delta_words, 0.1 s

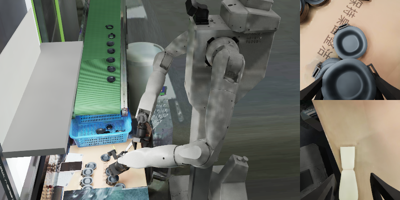R -65 1366 1439, -11 88 -46, -96 2 26, 50. L -193 1349 1250, -31 87 39, 80 2 60, 62. Base. Head -6 61. Camera 1418, 0 56 83, 100 0 0

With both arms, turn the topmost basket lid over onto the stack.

R right 0 tipaway 0 L left 1 down 1 away 2 tipaway 0 close 4 B500500500 E500500
